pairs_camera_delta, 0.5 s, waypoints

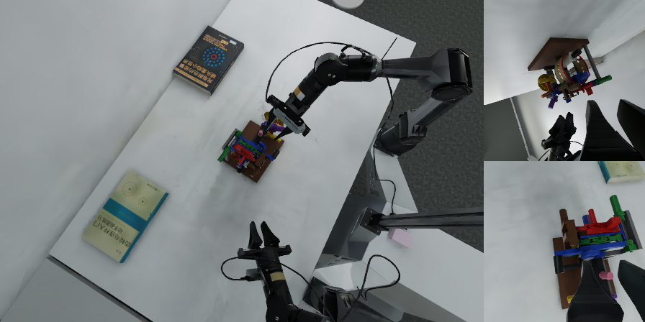R 87 -81 704, -50 58 64, -73 -68 4, 33. L 45 182 675, -21 -71 67, -93 -6 -35, 27. Camera 876, 0 -26 -97

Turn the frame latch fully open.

R: position x=-23 y=+24 z=+42 rotation rx=+2.9 ry=-0.5 rz=-8.1 grip=+1 | L: position x=+0 y=+0 z=+0 rotation rx=+0.0 ry=+0.0 rz=-0.1 grip=-1
